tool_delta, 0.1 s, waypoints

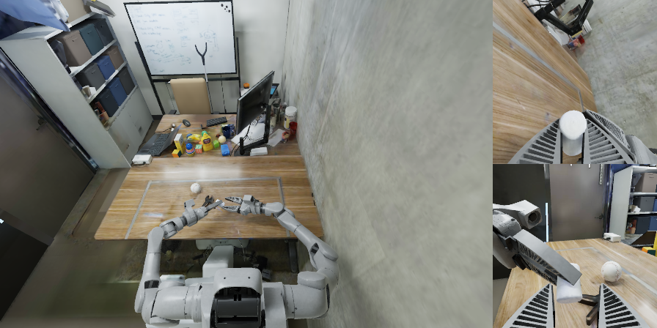R -166 1096 689, -93 21 29, 30 0 95, 56. L -206 1098 692, 70 31 64, 51 -84 -16, 26. Camera 1262, -2 73 68, 100 3 0

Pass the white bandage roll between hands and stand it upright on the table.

R500511466500500500501 L517471476512499517490
